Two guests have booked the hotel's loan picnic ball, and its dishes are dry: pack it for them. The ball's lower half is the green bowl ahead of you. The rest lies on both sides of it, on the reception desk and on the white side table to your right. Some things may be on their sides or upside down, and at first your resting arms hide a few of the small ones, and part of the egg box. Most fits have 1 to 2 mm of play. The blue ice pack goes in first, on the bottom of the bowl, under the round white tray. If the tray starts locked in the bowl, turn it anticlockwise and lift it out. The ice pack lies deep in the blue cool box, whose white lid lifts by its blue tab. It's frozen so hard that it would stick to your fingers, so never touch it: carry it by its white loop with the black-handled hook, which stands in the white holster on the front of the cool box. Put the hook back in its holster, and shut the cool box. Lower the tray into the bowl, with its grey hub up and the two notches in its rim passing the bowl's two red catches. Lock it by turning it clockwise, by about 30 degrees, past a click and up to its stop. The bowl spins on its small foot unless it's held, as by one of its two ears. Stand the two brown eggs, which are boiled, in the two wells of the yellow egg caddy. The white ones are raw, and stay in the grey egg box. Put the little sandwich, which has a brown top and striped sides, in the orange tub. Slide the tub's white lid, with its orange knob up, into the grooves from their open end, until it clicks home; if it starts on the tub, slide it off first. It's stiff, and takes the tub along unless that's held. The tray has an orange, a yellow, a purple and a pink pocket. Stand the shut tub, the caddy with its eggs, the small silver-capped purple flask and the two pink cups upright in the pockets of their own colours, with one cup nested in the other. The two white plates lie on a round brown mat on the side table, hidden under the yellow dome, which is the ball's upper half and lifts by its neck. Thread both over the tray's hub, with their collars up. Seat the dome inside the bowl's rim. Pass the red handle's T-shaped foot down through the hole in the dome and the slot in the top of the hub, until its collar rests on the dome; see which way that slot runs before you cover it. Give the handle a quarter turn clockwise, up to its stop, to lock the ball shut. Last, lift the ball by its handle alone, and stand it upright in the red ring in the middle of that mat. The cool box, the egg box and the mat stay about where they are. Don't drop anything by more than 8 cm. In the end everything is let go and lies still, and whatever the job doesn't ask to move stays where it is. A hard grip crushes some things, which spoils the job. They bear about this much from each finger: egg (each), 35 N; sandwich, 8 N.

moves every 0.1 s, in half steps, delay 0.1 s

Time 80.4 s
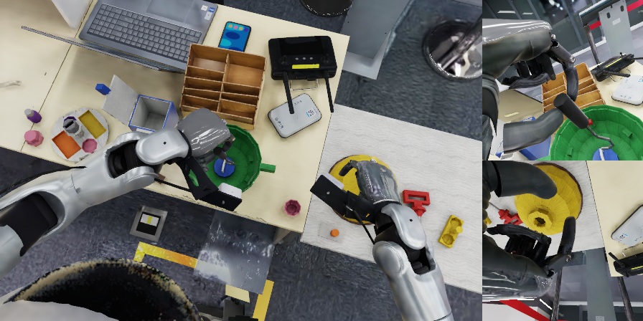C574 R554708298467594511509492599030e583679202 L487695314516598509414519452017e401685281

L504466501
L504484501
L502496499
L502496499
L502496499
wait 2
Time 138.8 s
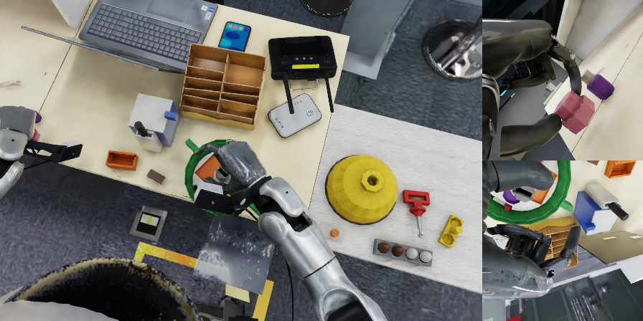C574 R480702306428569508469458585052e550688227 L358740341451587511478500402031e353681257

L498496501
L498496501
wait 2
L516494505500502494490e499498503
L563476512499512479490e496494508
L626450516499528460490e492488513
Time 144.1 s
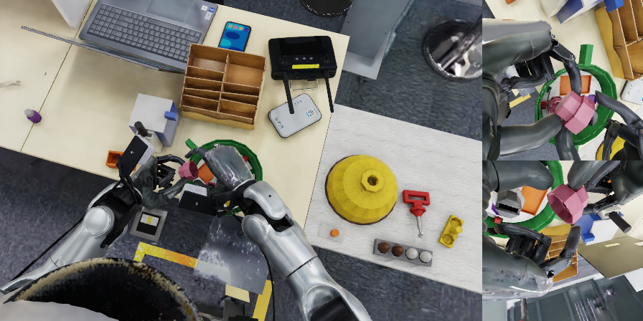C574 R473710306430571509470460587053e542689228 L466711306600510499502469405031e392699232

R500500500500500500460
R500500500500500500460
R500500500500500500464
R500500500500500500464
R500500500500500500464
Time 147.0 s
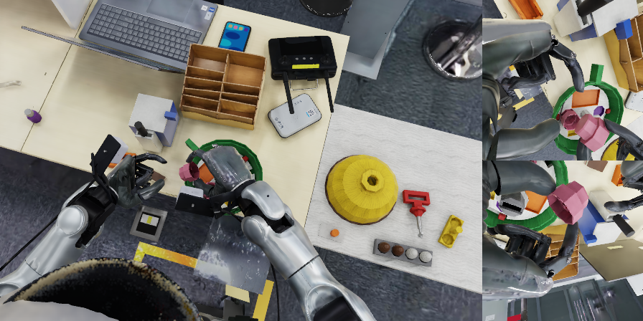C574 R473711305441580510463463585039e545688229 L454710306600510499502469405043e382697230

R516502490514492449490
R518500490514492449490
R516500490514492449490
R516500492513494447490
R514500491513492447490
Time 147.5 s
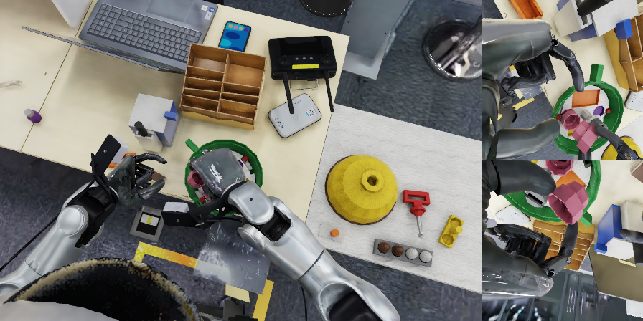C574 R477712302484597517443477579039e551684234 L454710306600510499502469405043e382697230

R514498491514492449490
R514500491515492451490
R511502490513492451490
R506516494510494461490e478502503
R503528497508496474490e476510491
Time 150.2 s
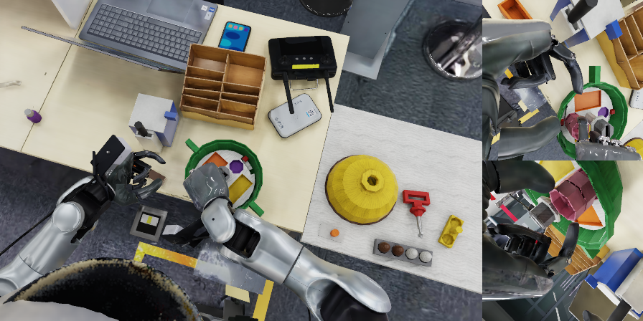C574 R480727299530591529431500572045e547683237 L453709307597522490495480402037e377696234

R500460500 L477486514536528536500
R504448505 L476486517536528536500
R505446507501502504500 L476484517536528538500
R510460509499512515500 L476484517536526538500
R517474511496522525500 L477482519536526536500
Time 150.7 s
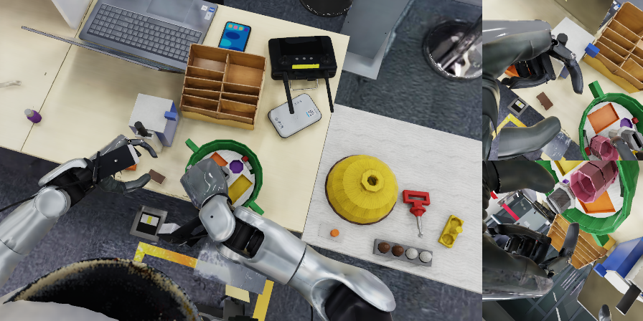C574 R481715300527592528433497574045e548683236 L447705309577560480469508405037e365691248

R520490510490530533500 L478482516536526536500
R522498509490534539500 L478482516538528536500
R522502509489536542500e479534440 L479482518536528536500
R524504509489536542500e468532439 L477482519536526536500
R516504505488536544500 L479480518538526536500
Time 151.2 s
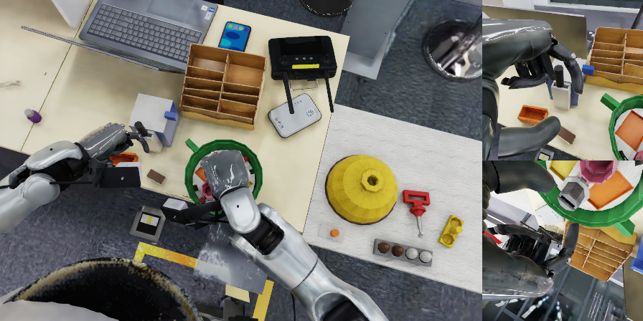C574 R487713304500599517462484591045e546688227 L443702312548586487442520421037e358683260

R517502507489536542500 L479480518538526536500
R518500509489534542500 L479478518538526536500
R518502509489534542500e451514458 L479478518535526534500
R515502507491528530500e452510464 L479478518535526534500
R504502501493518523500 L479478520535526534500
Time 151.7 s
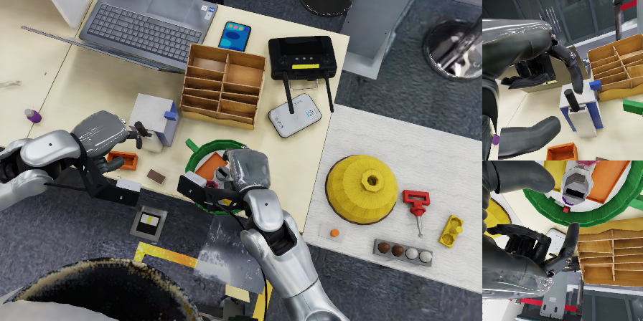C574 R492713306470595513496485599045e538692217 L438698314517598508418519446037e353675270

R503500501496508512500 L484482516528520526500
L490484514521514518500
L494492506511506509500
Re490500495 L498494505
Re490500495
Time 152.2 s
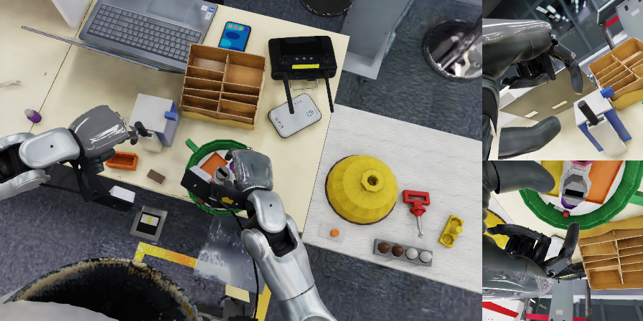C574 R492713306466593513500486599045e535693215 L435696316504598521410513458037e352670274

hold
hold
hold
R496516501
R491530503502502499500
R486534503
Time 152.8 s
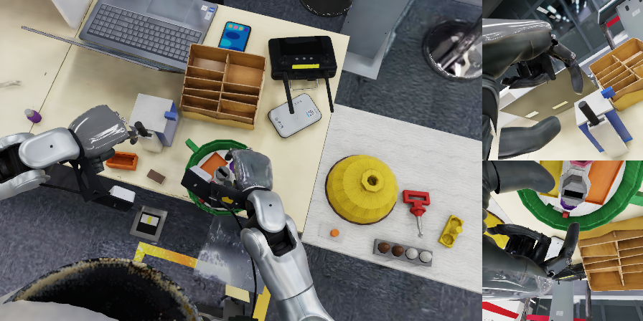C574 R491716307466593514501486599045e533693215 L435696316504598522410514458037e352670274

R484534501
R486528503
R489524504
R493510505
hold
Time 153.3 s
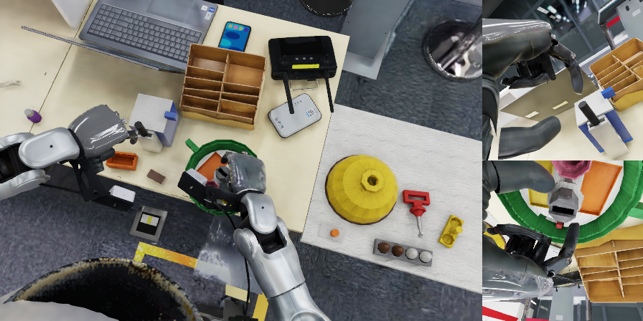C574 R489722307466593513501486599045e531693215 L435696316505597522410514458037e352670274

hold
hold
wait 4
R500500500500500500460
R502500499500500500460
R502500499500500500472
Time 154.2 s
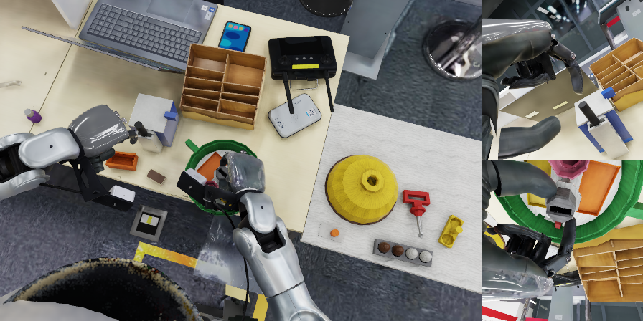C574 R488722308466593514501486599032e531693216 L435696316505597522410514458037e352670274

R500500500500500500472
R500500500500500500472
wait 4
R502500499500490500490
R502500499500480500490
R503500501500472500490
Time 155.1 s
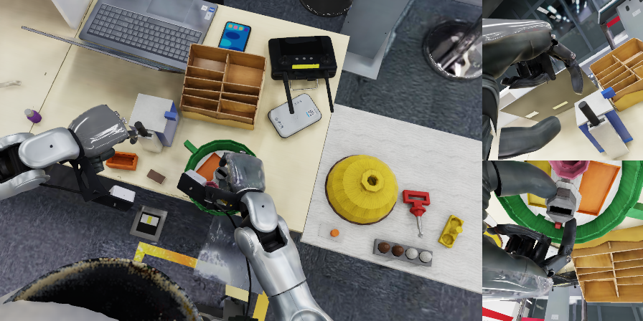C574 R488722307465593511494486599032e534692217 L435696316505597522410514458037e352670274

R503500503499466498490
R506500504499464498490e552488541
R508500504501464497490e553484543
R508500506501464497490
R508500506501464497490
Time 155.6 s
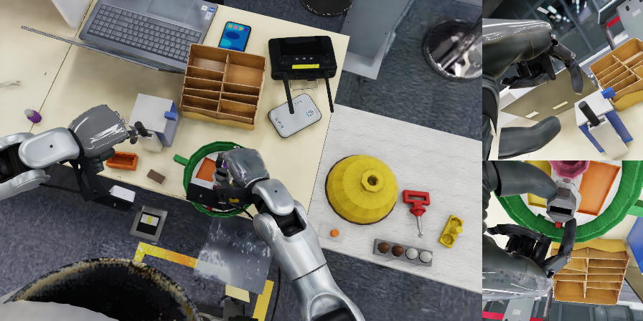C574 R488722307463593499462486592032e544689226 L435696316505597522410514458037e352670274

R506500506501464497490
R506500506501464497490
R506500506499464498490
R506500506499466498490
R506500506501472497490
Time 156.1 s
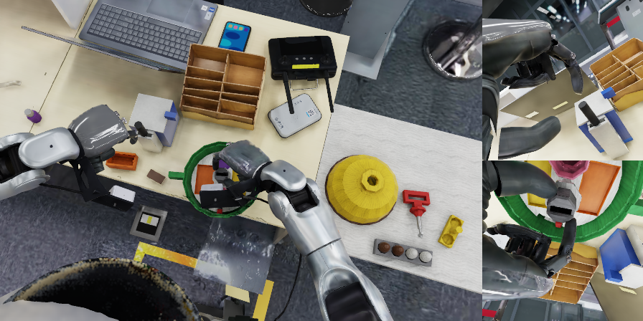C574 R488722307465593486434486574032e548684236 L435696316505597522410514458037e352670274

R505500507501476497490
R502500506501486497490
R502500506
hold
hold
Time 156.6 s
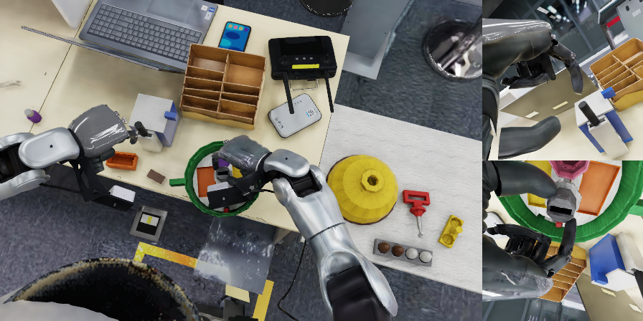C574 R489722308468593483426486566032e549680241 L435696316505597522410514458037e352670274

hold
R500500500500500500520
R500498500500500500520
R500496500500500500516
R503496501500500500505
R508480504
R513464506e530486509
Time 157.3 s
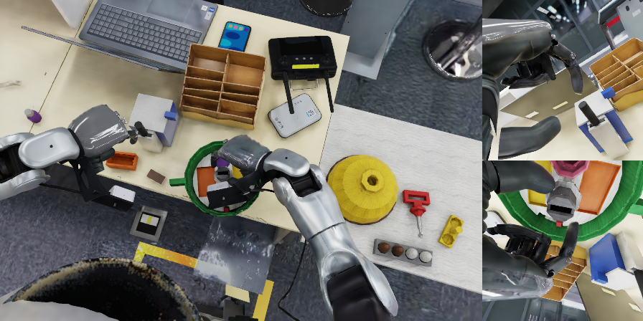C574 R489721308468593483426487566044e550679241 L435696316505597522410514458037e352670274

R519458506e538486506
R528466503501502497500
R533482493502506495489
R540498482504506492489
R563516461504510486495
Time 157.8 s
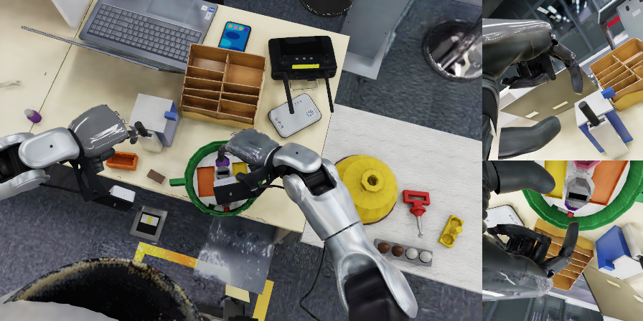C574 R494713308469594486427486567040e558678240 L435696316505597522410514458037e352670274

R582524450506516481500
R597530439509518476500
R602532433509518476500
R603536431507518477500
R603540431507520477500e569484413
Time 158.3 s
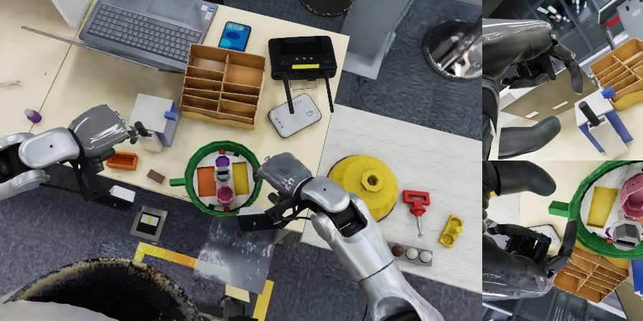C574 R515718296486599498435493576037e573681222 L435696316505597522410514458037e352670274

R602544433509518476500e562478417
R601548431506518475500
R597552431506518475500
R595554433507518477500
R594554434505516479500
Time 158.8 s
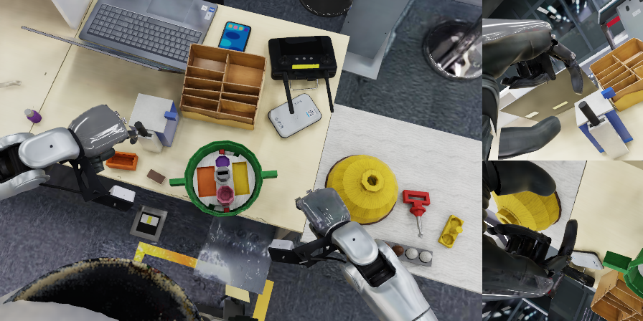C574 R542730280510599509450497586037e586676202 L435696316505597522410514458037e352670274

R592554434505516479500
R573544447502514482500
R550534460500510487500
R524516479500504494500
R509508489
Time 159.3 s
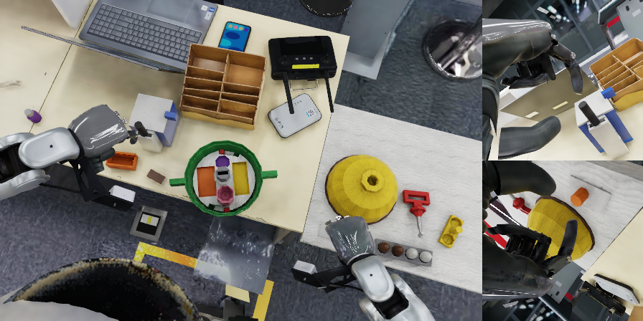C574 R557739270524597511458500591037e590673192 L435696316505597522410514458037e352670274

hold
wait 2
R499514511500498500500
R496526527500494500500
R496532531501494502500
R497532528501494502500
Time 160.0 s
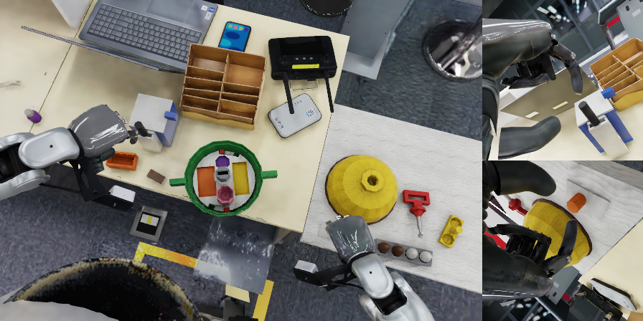C574 R558742272524597511456500590037e588674193 L435696316505597522410514458037e352670274

R501532516
R501528510
R501516504
R497504503
hold
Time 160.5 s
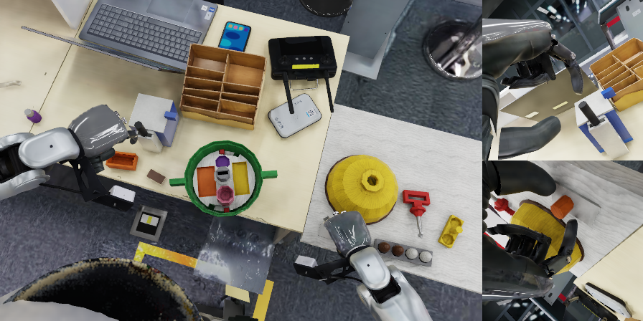C574 R558749275523597512454500589037e585678197 L435696316505597522410514458037e352670274

hold
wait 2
R500500500500500500465
R500500500500500500465
R500500500500500500487
R500500500500500500487
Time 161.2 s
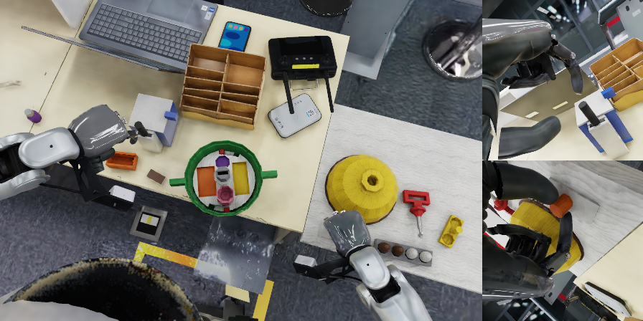C574 R558749275523597512454500589016e585677197 L435696316505597522410514458037e352670274

R500500500500500500487
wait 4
R500482500
R500464500
R491458505
R480462509
R452452521500504500490
R431442534
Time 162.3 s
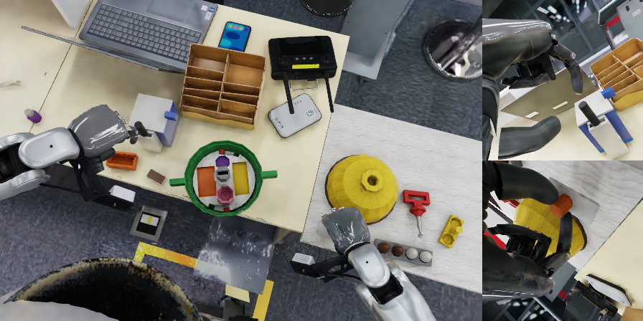C574 R554739277524596510455502589016e586677199 L435696316505597522410514458037e352670274

R409434542503502503490
R404430546
R398428548503502503490
R397428550503504503490
R390436551504504505490
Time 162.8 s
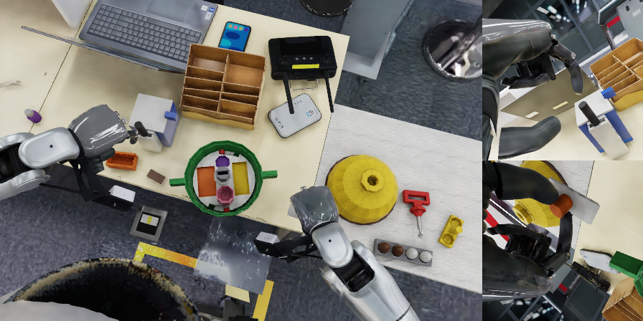C574 R534725286525596509458502591016e579681207 L435696316505597522410514458037e352670274

R387442552504504505490
R383452553
R381458554503502503490
R385464552501504504490e382514558
R386466550501504504490e380504552
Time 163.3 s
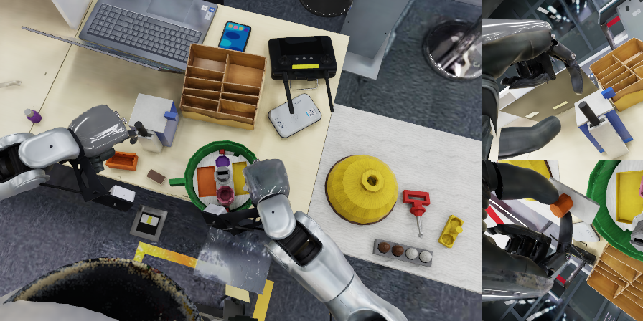C574 R508714299525596510462501592016e558687223 L435696316505597522410514458037e352670274

R405476537
R428480529
R458502519
R472518512501502502490
R491516503
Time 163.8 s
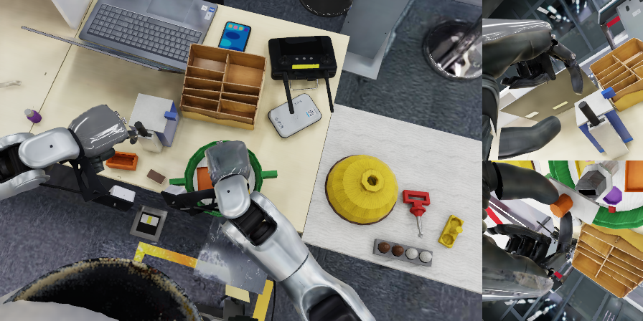C574 R490712307523597510464500593016e540687232 L435696316505597522410514458037e352670274

R496506499
hold
hold
R499508498501500497490
R497516499503498497490
R497520499
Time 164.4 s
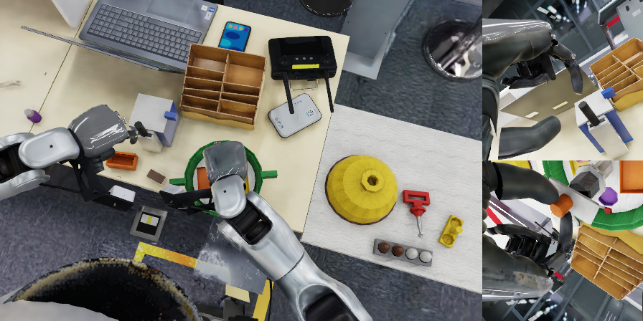C574 R489714307524596511463499593016e539687232 L435696316505597522410514458037e352670274

R502522499
R502514499
R501506497
hold
hold
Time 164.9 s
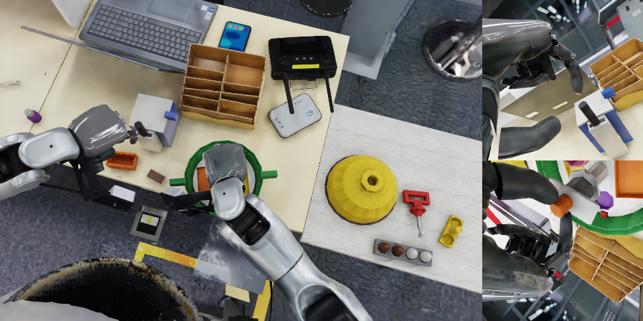C574 R489717307525596511463499593016e539687231 L435696316505597522410514458037e352670274

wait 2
R500500500500500500520
R500498500500500500520
R500496500500500500514
R500494500
R500480500
R501464502
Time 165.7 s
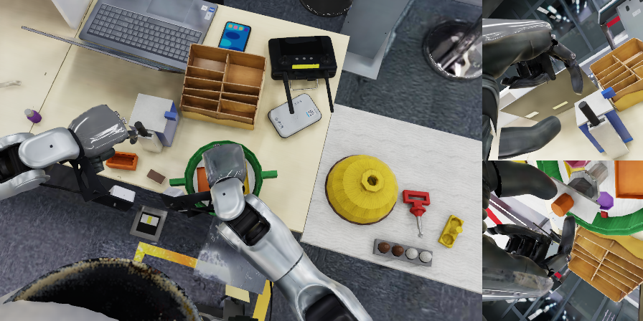C574 R489716307525596511463499593028e539687231 L435696316505597522410514458037e352670274

R507456502502502506500
R513456500501504510500
R532472495500508519520 L518504496498502501494
R545484491501510527520 L533508491498502501494
R568490483502514537511 L566512483498502501500
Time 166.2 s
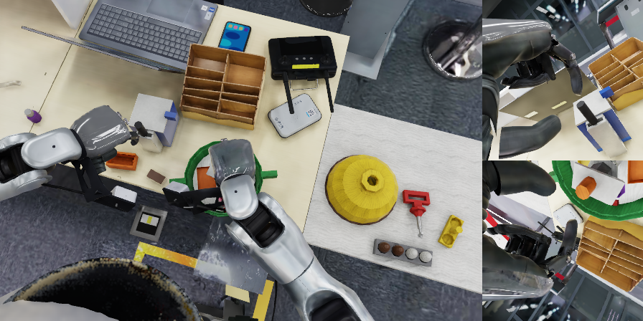C574 R494706306512599511467494594044e543688227 L438697316504598521410513458032e356672276

R581488478504518547500 L590514479499504503500
R591492475502520550500e528526410 L610514475500506500500
R590494473502518548500e518520411 L612512474500506500500
R585492471501518551500 L613514472498506501500
R588490474501520551500 L614512473497506499500
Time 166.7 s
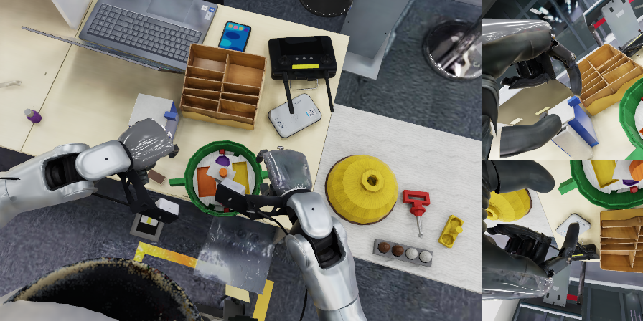C574 R512702301473595515486480597045e550693211 L458702311500598520409509460032e373680280

R586490474502520550500 L611512472497506499500
R583490476502518550500 L607512474498506501500
R563494480500514538500 L583506478
R546498486500512525500 L560502484500504500500
R521500495500506513500 L529500492
